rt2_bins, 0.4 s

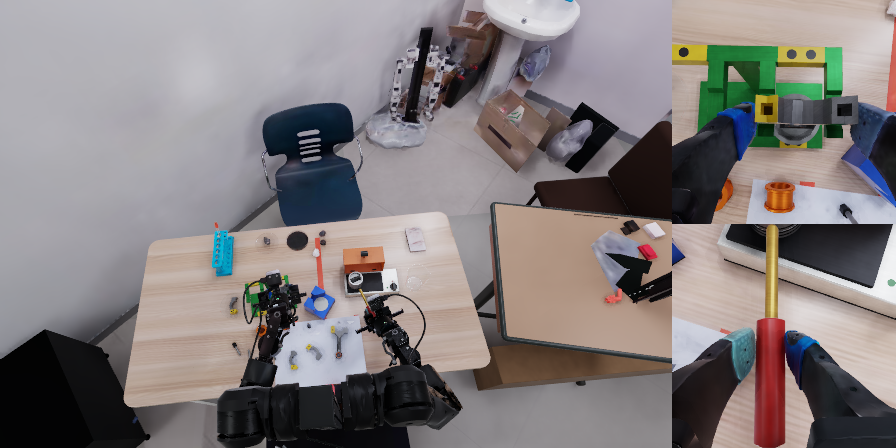R 295 -162 58, 68 23 -70, 31 -95 -1, 18. L 375 128 134, 68 8 -73, 11 -99 0, 58. Camera -42 -37 1251, 50 -3 -87, -11 -99 -2

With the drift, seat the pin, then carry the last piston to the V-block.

0 128 128 128 128 128 128 255 128 128 128 128 128 128 208
